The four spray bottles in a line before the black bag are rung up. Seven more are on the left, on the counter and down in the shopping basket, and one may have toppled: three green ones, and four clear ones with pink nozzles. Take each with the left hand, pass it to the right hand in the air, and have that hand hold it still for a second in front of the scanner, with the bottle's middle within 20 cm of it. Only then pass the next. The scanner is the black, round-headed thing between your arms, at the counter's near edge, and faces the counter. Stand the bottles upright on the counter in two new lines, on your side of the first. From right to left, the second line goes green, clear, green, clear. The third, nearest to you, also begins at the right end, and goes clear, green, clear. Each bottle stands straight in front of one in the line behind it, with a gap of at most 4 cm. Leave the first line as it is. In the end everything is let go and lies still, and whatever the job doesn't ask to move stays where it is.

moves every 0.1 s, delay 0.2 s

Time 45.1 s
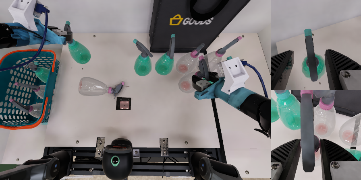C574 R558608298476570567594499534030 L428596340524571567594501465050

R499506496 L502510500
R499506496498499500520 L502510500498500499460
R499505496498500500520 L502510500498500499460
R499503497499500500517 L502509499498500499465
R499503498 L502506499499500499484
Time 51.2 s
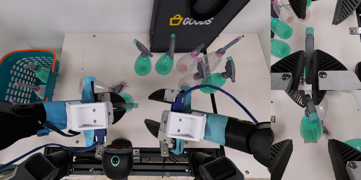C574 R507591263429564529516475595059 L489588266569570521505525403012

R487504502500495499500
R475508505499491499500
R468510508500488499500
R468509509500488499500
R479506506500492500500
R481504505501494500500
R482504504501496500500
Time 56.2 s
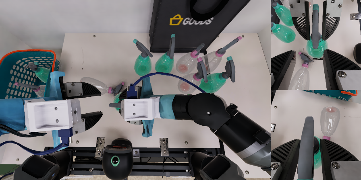C574 R485598268426566513496477597031 L472584267561577522504525403044

L495537517493504513509
L496534521494503512500
L496534525495503512500
L496531523496502511500
R505501504499505500490 L496532523496503511500
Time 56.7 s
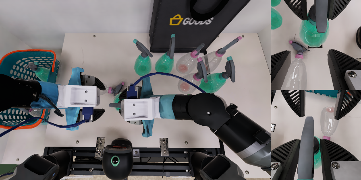C574 R485598268426566513496477597031 L470600274546588510496514401060

R511501507499509500490 L496533525495503512500
R513502507498510500490 L497530522495502511500
R522503512498514500490 L496531523495502511500
R529504516497518500490 L495533524495502512500
R524504514498516500490 L496526518496501509500
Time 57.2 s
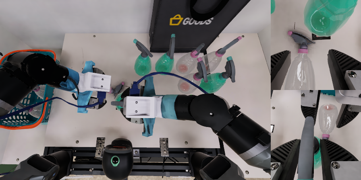C574 R487598270427566516503480598031 L468613283533594503491507401060

R526504515498517500490 L496524515496501508500
R530505517498520500490 L496524515496501508500
R536505521497523500490 L497519511497501506500
R538506522497525500490 L498512505498501504500
R539506523497525500490 L499505501
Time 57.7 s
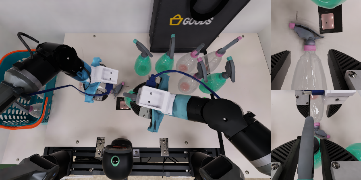C574 R497600276432567529526485595031 L467622291522598499489501401060

R539506523497525500490 L500503500
R539506523497525501490 L500503500
R539506522497525501490 L500503500
R540506522497525502490 L500503500
R538505521497523502490 L499502499
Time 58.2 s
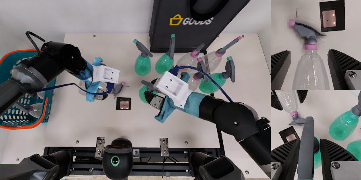C574 R511602284444569545557492582031 L466624292520598498488500401060

R528503516499517501490
R524503513500514500490
R522504512500513500490
R522504512500513500490
R520504510500511500490
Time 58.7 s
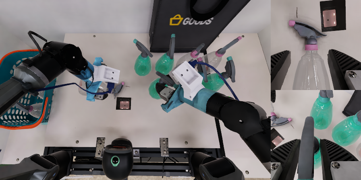C574 R522604291455570555576498565031 L466625292520598498488500401060

R514504507500508500490
R512504506500506499490
R511504506500506499490
R512505506500506499490
R513504507501506499490
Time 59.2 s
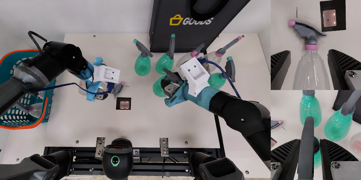C574 R527604294460571558583501556031 L466625292519598498488500401060

R513503507501506499490
R511504507501506499490
R509504505501504499490
R507503503501503498490
R505503502
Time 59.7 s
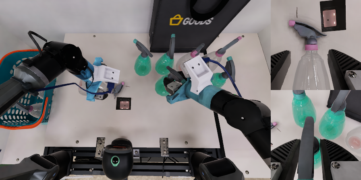C574 R530605296463571560586502550031 L466625292519598498488500401060

R504503502
R503502502
R502502502
R502502501
R501502500
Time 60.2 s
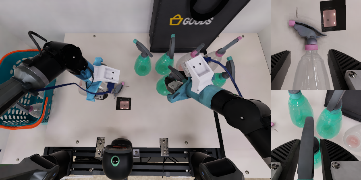C574 R531605296465571561588501548031 L466625292519598498488500401060

hold
hold
hold
hold
R499504500 L502514500500499502500
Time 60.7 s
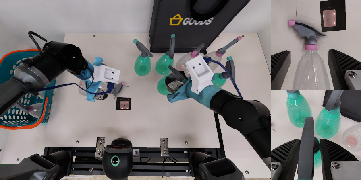C574 R532606297466571562588500548031 L466625292519598498488500401060

R499507501 L503528500500498504500
R499508501 L504535501500498505500
R498507501 L505535502501498505500
R498503501 L505527503502499503500
R498501500 L504522503
L503512503
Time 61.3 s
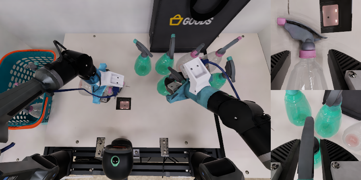C574 R532609297467572561588499548031 L467636291514599496490497401060

L502505502
L502501502
L502500502
R499500500500500501519 L502500502501500499460
R499500500500500501519 L502500502501500499460
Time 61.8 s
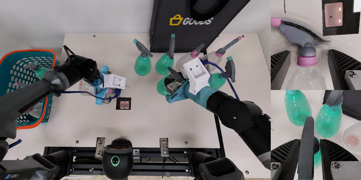C574 R532609297467571562588500548031 L467640291513599497490498400060

R500500500500500501517 L502500501501501499460
L502500500500501500470
L501500500500500500470
L501500500500500500470
hold
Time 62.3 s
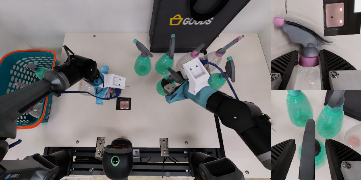C574 R531609297465571562587501548049 L467640291513599498490499400031

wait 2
R503490498 L499487501500501502490
R504480495500500499500 L497475502500502504490
R505465493 L500456499500499499490
R506454493 L502442495501496493490
R508450494502500497500 L506449493502493488490
R509450494503500496500 L509464492501491485490
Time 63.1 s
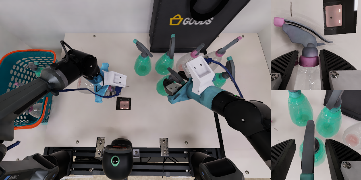C574 R532603295466572561588501548049 L468633292512599498489500401031

R510452495503499495500 L509477492501491484490
R498461488498500504500 L510480489501490482490
R486470481493502513500 L513478491503489479490
R477480476489502519500 L516474492504488477490
R472486475488503522500 L517472492504487476490
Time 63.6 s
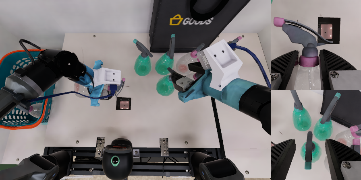C574 R534586293466572561587500549049 L472621288532595501500501400031

R471488475488503523500 L517471492504487476490
R471490476488503523500 L517471492504487476490
R472492475487503523500 L517471492504487476490
R473495474487502523500 L516470492503486476490
R473495474487502523500 L517469492503486476490
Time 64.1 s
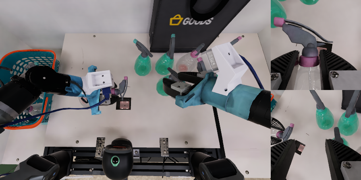C574 R523582284448568551585533542049 L479613283558580512518501402031

R474494475488502521500 L516469492503487477490
R481494481491501515500 L511475496503491483490
R484495484493500512500 L510477497503492486490
R485495485494500511500 L510479496503493487490
R486496485494499511500 L509480495502494488490
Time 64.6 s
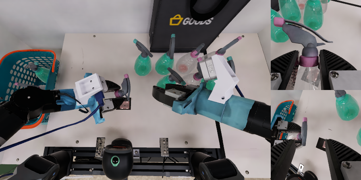C574 R514581277433560544574560531049 L485604279575561525534496406031

R488495486495499509500 L508481495502495489490
R491495490497499506500 L505485497502497492490
R492496490497499505500 L504486498502497493490
R492496490497499505500 L504486498502497494490
R491496489497499506500 L504485497502497493490
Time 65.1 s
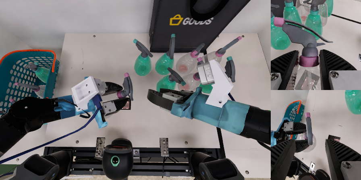C574 R511581274427555541567570526049 L488600278580551531541492409031

R491496489497499506500 L505485497502497493490
R492496490497499506500 L504486497502497493490
R494496493498499504500 L503488498502498495490
R496496495 L501490499502499496490
R497496495 L501491499502500497490
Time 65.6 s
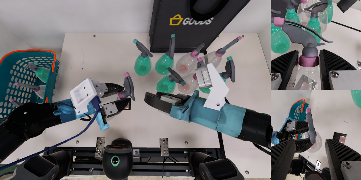C574 R508581272424552539562575523049 L489597277582546535544490411031

R497497495 L500492499
R497497495 L500492499
R498497496 L500492499
R499498497 L501494499
R499499498 L501496498
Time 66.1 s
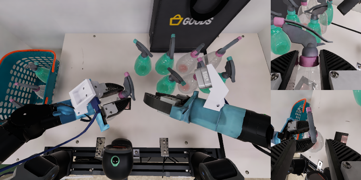C574 R508580271423551539561576522049 L489596277582544536544491411031

L501498498
L501499498
hold
hold
hold
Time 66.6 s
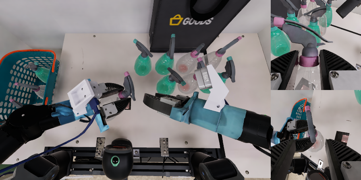C574 R508580271423551538561576523049 L490595276583543536544491411031

hold
R489505506505498501500
R479510512509496501500
R483511514508497501500
R485513517508498500500
R486515518507498500500
R486514516507498499500
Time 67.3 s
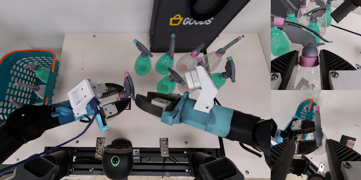C574 R502580272419545538557575532049 L490595276583543536544491410031

R488513515504499499500
R490512513
R492512511
R493511510
R496509509
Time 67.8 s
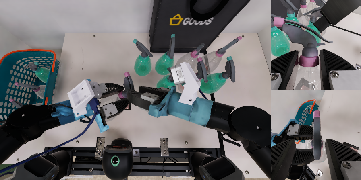C574 R496584276418542537555574538049 L490595276583543536544491410031

R496509509
R496508509
R495509509
R496507509
R498505508
